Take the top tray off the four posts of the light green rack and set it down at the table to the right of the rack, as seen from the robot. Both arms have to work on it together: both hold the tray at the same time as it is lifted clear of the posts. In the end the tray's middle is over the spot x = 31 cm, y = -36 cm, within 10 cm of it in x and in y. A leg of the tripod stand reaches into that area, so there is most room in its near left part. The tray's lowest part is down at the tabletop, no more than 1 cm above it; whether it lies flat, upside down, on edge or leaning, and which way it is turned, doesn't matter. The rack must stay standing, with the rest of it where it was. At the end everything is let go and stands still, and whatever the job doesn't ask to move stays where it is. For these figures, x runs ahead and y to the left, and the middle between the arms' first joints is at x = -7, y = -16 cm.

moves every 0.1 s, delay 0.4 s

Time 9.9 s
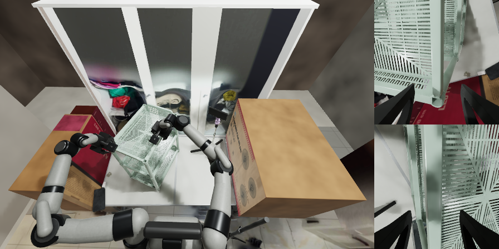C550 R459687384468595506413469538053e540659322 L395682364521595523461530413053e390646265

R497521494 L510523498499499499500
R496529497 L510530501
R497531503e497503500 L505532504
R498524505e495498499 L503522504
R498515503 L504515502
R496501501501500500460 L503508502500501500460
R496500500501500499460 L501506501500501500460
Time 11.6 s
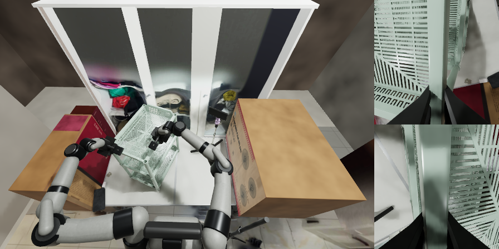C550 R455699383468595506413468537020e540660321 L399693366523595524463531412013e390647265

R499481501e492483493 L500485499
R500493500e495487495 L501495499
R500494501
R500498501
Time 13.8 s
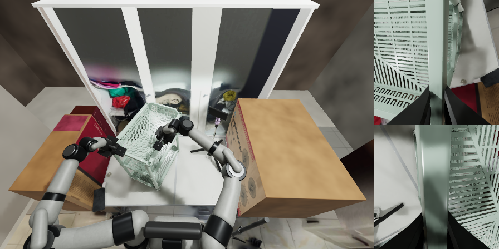C550 R471684368469595506413470540020e556647307 L414678353521595522460529413013e393642253

R548490461498509499490 L542491476498507498490
R548493461497510500490 L543493477497508499490
R549494462496510500490 L543494479496508499490e502495500
R552498464496511501490 L546497482495509500490e498496509
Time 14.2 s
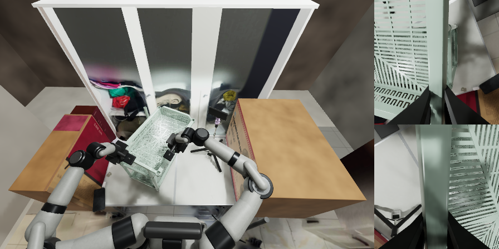C550 R486680353471595506417471547021e569641290 L428675343523596518453527416013e395640247

R554503464495511500490 L550504483493509499490
R553514465493511501490e515512440 L551515486491510500490
R552518469493511501490 L550518490491510500490
R546532476493510502490 L545530494492509501490
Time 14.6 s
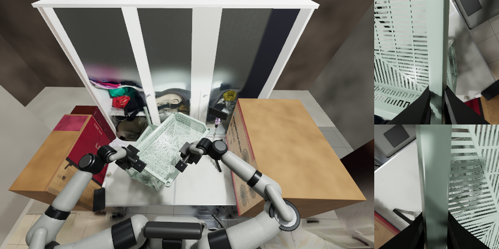C550 R504677337470595506423472558021e578639267 L445671334524596513443525421013e396640247

R539543481493509503490 L541540497492509501490
R528553489494508504534 L530549502494507502490
R521558493496506503534 L522553504496505502490
R511561497497504503529 L514558503496503501490
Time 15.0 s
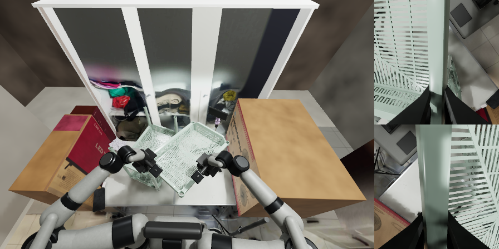C550 R522685324470595501432477570021e582642246 L464678329524597499433515427013e393643260

R504562497498502503509 L510555506499501500490
R499563498498501502500 L505555505
R496564497499500502500 L502556504502499499490
R494563498 L499557503503499499490
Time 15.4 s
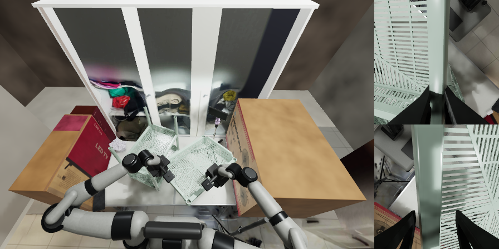C550 R531706322466594501439477576052e582646241 L472699329517598490426506433013e391650276

R496561499500501501500 L499557502503498499490
R500551498501500500500 L499558500503498498490
R502543495501500500500 L499559498502498497490
R509528495503500500500 L498560496503497497490
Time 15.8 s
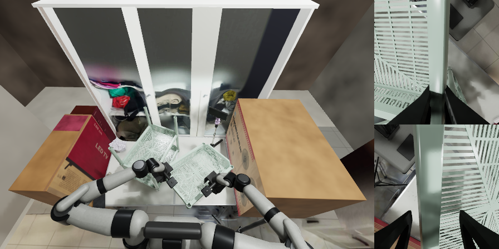C550 R531730322463593502440474576052e585649247 L471722331515599493425506434013e390657282

R513519492503500499500 L498560497504497497490e501520509
R510509494 L500561494504497497490e503522512
R505505495 L502559495505498497490
R501504496 L507556497507497496490
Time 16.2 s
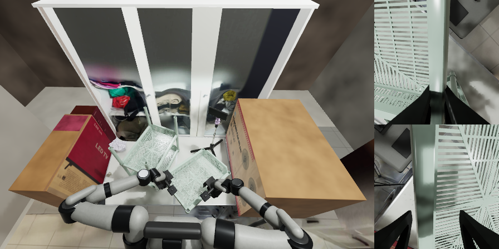C550 R532746323463593506439471574052e587652254 L470745330516599497425511435013e390666285

R501503496 L510559489505497495490
R501503496 L512560485503498495490
R501503496 L516558487504498494490
R501503496 L519553487504498494490
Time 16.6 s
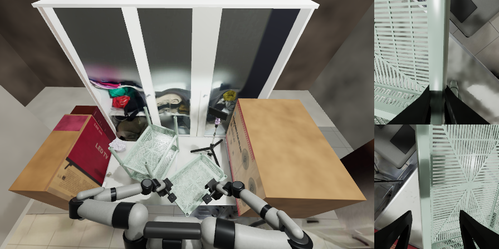C550 R534748322464593508439470573052e587652254 L470769328519598505427518434013e391677289

R501503496 L520549485503498495490
R501503497 L519540488502499495490
R500502498 L518534491502499496490
L512525494501498497490
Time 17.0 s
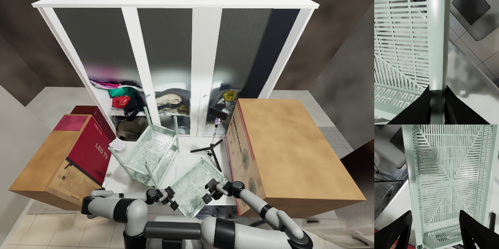C550 R534748322464593508439470573052e587652254 L474795322525596510429525434013e394694294

L510518497501498497490
L505512501501498498490e502514495
L504509503e502512495
L501505500
